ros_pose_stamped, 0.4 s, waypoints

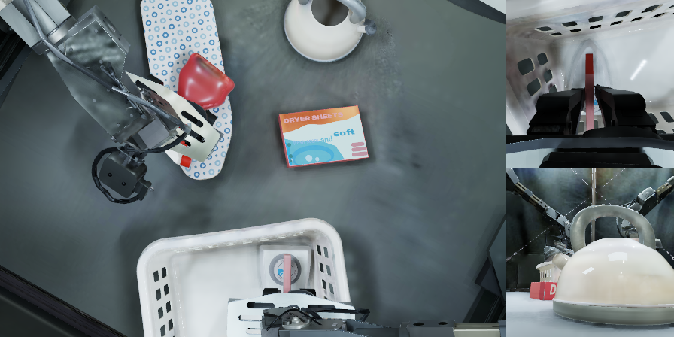R 77 -124 64, -22 0 -98, 9 100 -2, 50. L 241 131 72, 0 1 -100, 46 -89 -1, 10. Camera 149 23 759, -6 -3 -100, -48 88 0
right_pose: {position: {x: 0.0770, y: -0.1236, z: 0.0637}, orientation: {x: -0.047, y: -0.993, z: 0.004, w: 0.110}}
right_gripper: {position: 0.0503}
left_pose: {position: {x: 0.2407, y: 0.1305, z: 0.0717}, orientation: {x: -0.972, y: -0.236, z: 0.000, w: 0.008}}
left_gripper: {position: 0.0098}

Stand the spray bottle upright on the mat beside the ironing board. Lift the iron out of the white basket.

right_pose: {position: {x: 0.0786, y: -0.1407, z: 0.1142}, orientation: {x: -0.060, y: -0.998, z: 0.009, w: -0.005}}
right_gripper: {position: 0.0086}
left_pose: {position: {x: 0.2470, y: 0.1198, z: 0.1341}, orientation: {x: -0.972, y: -0.235, z: -0.003, w: 0.000}}
left_gripper: {position: 0.0000}
